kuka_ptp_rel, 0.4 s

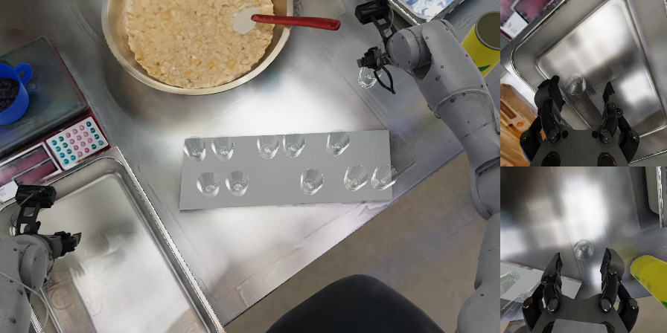R joints -21 -37 41 -55 -25 6 66, 579 -520 111, 42 -7 -90, -17 -99 0, 75. L joints 152 50 -129 -74 -20 -9 -34, 567 304 117, 36 -15 -92, -52 -85 -7, 75. Camera 194 53 1194, 27 -16 -95, -51 -86 0

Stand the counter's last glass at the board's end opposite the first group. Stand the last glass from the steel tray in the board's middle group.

R: PTP_REL {A1 -0.83, A2 -0.96, A3 -0.26, A4 1.96, A5 -0.10, A6 -0.89, A7 -1.82}
R: GRIP(75.8)
L: PTP_REL {A1 1.29, A2 -0.03, A3 0.41, A4 1.67, A5 0.71, A6 -0.63, A7 1.08}
L: GRIP(75.4)
